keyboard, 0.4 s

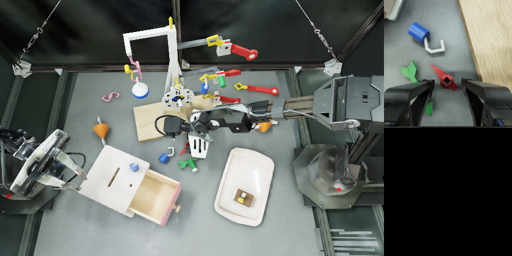R 2 798 304, -34 94 0, 3 1 100, 40. L -227 535 122, 90 1 -44, -44 1 -90, 14. Camera 821, 1 91 42, 100 -1 0

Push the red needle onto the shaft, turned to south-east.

R> x34
